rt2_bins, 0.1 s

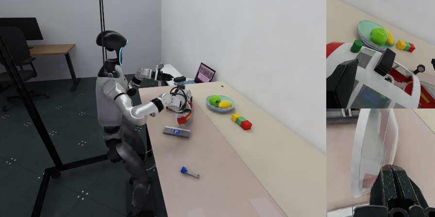R 350 -143 107, 50 51 -69, 78 -61 12, 0. L 350 118 195, 94 -29 -18, -16 -84 52, 81. Camera 69 -845 587, 20 83 -53, 97 -23 0

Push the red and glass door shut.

0 123 133 128 127 130 125 255 128 128 128 128 128 128 0
